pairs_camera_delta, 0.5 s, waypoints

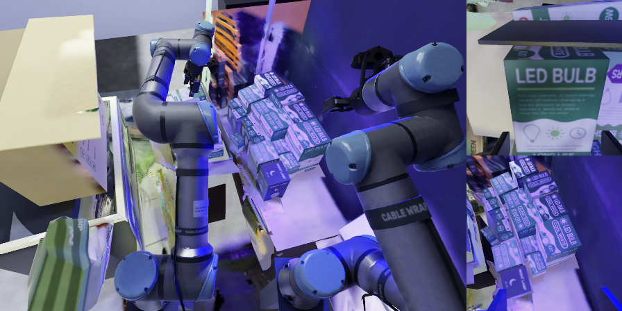R 301 -121 695, -1 4 100, 100 0 1, 88. L -214 -309 1213, -34 61 71, 35 79 -50, 88. Camera 1135, 3 -55 -84

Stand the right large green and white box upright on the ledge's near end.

L: position x=-2 y=+18 z=+26 rotation rx=-0.3 ry=+0.0 rz=-0.1
